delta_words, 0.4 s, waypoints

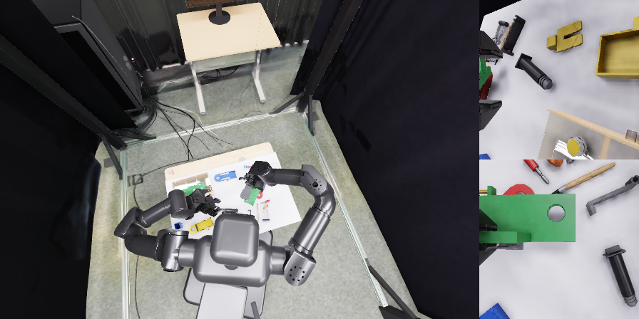R 95 1154 304, 0 100 -1, -91 1 42, 12. L -97 1165 181, 60 80 7, -38 21 90, 46. Camera 1294, 2 92 38, 100 -2 0

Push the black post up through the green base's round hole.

R right 0 close 12 L right 47 down 24 near 11 tipaway 12 cw 26 tipright 2 close 1
